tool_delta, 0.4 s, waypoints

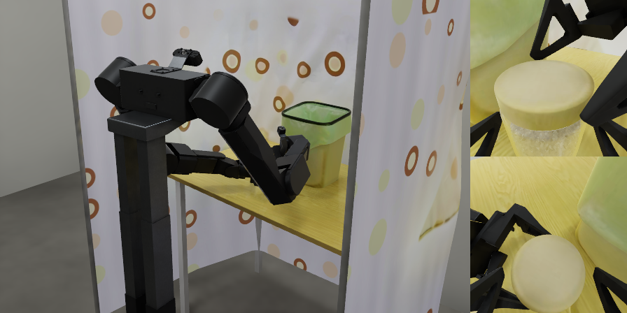R 173 721 1921, -23 67 70, 95 0 32, 99. L 152 774 1932, 99 9 -6, -6 0 -100, 99. Base. Camera 838, 0 34 94, 100 0 0

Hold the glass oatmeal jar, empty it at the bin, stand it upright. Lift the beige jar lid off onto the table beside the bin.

R499500511500500500500 L500501514500500500499
